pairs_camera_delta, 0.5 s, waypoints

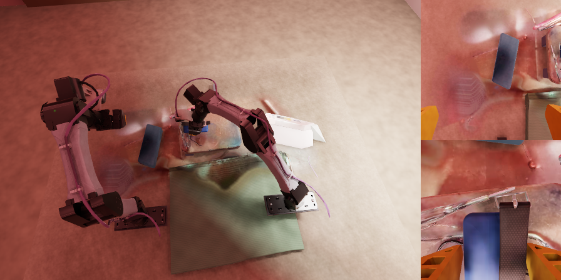R -93 -63 1068, -41 45 80, -6 -88 46, 53. L -361 -63 768, -4 0 100, 99 -11 4, 93. Camera 948, -2 -46 -89

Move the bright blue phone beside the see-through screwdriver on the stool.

R: position x=+1 y=+7 z=+11 rotation rx=-0.1 ry=+0.3 rz=+0.1 grip=-18 | L: position x=+0 y=+0 z=+0
